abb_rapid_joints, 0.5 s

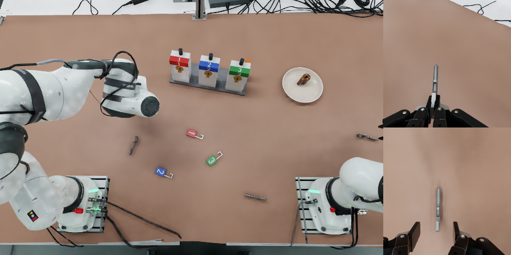R joints -28 -15 -20 -164 -2 149 59, 246 -766 97, 2 6 -100, -97 24 0, 52. L joints -50 5 11 -145 67 131 -142, 436 353 128, 53 51 -68, 72 -70 4, 7. Camera -43 32 1043, 32 2 -95, 0 -100 -2
T_ROB_R: MoveAbsJ [-28.1,-14.7,-19.6,-164.2,-1.9,148.8,58.5], vmax, fine, tool0;
T_ROB_R: g_MoveTo 51.6;
T_ROB_L: MoveAbsJ [-49.7,4.5,10.7,-145.1,67.2,130.9,-142.1], vmax, fine, tool0;
T_ROB_L: g_MoveTo 6.8;

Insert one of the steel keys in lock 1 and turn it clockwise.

T_ROB_R: g_MoveTo 52.2;
T_ROB_L: MoveAbsJ [-54.8,6.9,5.7,-141.6,88.8,141.6,-138.6], vmax, fine, tool0;
T_ROB_L: g_MoveTo 0.1;
